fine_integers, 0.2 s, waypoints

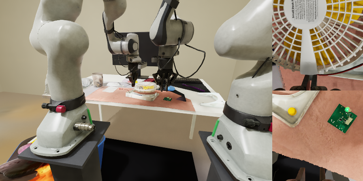R 286 -66 106, 1 0 -100, 30 -95 1, 25. L 510 150 52, -1 -1 -100, -97 24 1, 7. Camera -405 -28 333, 93 16 -33, 17 -99 0
28632,-6586,10577,31013,4724,87,2477,50977,15005,5187,19356,-24597,-25,658

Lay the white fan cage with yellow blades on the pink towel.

28612,-6505,10587,31110,4639,-35,2532,50298,15505,7787,19475,-24646,-71,2
